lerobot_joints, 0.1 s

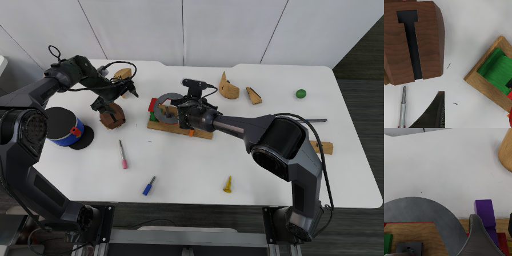R joints 51 123 -83 -63 48 104, 412 -24 138, 69 -12 -71, -19 -98 -1, 32. L joints 0 108 -75 -20 53 -21, 395 245 153, 15 -26 -95, 52 -80 31, 98. Camera -12 3 765, 44 -2 -90, 0 -100 2
{"right_j1.pos": 51.1, "right_j2.pos": 122.8, "right_j3.pos": -82.5, "right_j4.pos": -62.7, "right_j5.pos": 48.2, "right_j6.pos": 103.6, "right_grip.pos": 32, "left_j1.pos": 0.1, "left_j2.pos": 108.1, "left_j3.pos": -75.0, "left_j4.pos": -20.3, "left_j5.pos": 52.7, "left_j6.pos": -20.9, "left_grip.pos": 99}

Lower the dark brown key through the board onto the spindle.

{"right_j1.pos": 51.1, "right_j2.pos": 122.8, "right_j3.pos": -82.5, "right_j4.pos": -62.7, "right_j5.pos": 48.2, "right_j6.pos": 103.5, "right_grip.pos": 33, "left_j1.pos": 1.0, "left_j2.pos": 109.7, "left_j3.pos": -78.7, "left_j4.pos": -10.3, "left_j5.pos": 56.5, "left_j6.pos": -26.2, "left_grip.pos": 100}
